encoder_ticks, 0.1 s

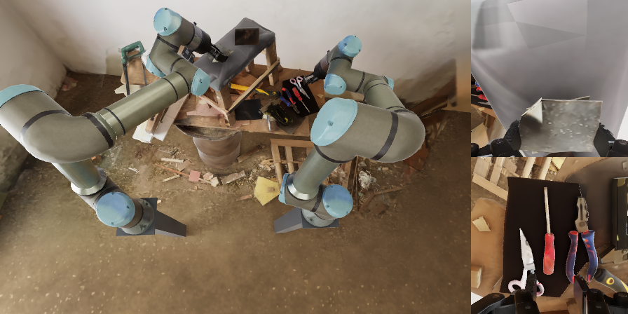R joints 70 -82 113 -133 -76 -43, 576 -401 160, 26 17 -95, -42 91 4, 41. L joints 49 -78 94 -145 -97 9, 600 13 330, 38 -49 -79, 78 63 -1, 73. Camera -152 -13 1092, 36 -2 -93, -4 -100 1
2844,1118,3339,532,1180,1563,41,2608,1166,3123,397,939,2146,73

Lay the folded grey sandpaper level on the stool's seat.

2844,1118,3339,532,1180,1563,40,2607,1170,3134,383,940,2145,33
